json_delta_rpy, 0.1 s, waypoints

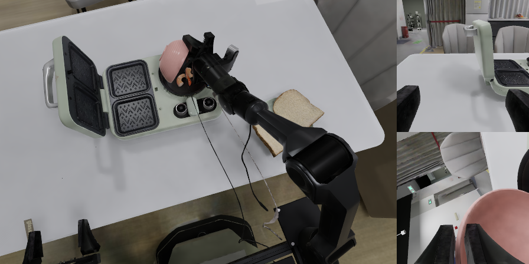R 585 -92 178, 94 32 -14, -25 33 -91, 8. L 184 289 182, 100 -2 -4, -2 -100 -4, 83. Camera 146 -15 763, 30 -7 -95, -25 -97 -1

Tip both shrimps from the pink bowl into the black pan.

{"right": {"position": {"x": -0.5, "y": 3.5, "z": 15.3}, "rotation": {"roll": -7.7, "pitch": -0.8, "yaw": 1.3}, "grip": 0.00}}
